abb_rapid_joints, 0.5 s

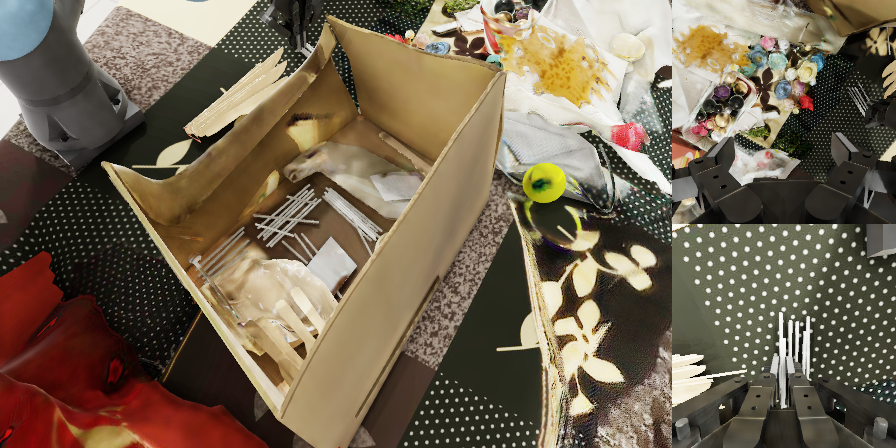R joints -135 -86 141 -145 -90 -128, 155 92 37, 0 0 -100, 13 99 0, 4. L joints -203 -118 115 -90 -90 19, 330 254 330, 2 -2 -100, -66 -75 0, 85. Camera 638 -353 615, -30 34 -89, 75 66 0
T_ROB_R: MoveAbsJ [-135.3,-85.9,141.4,-145.2,-90.1,-127.6], vmax, fine, tool0;
T_ROB_R: g_MoveTo 4.5;
T_ROB_L: MoveAbsJ [-202.9,-117.5,115.5,-89.6,-90.3,18.5], vmax, fine, tool0;
T_ROB_L: g_MoveTo 84.9;

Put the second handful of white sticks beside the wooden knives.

T_ROB_R: MoveAbsJ [-135.3,-84.2,141.9,-147.4,-90.0,-127.6], vmax, fine, tool0;
T_ROB_R: g_MoveTo 0.4;
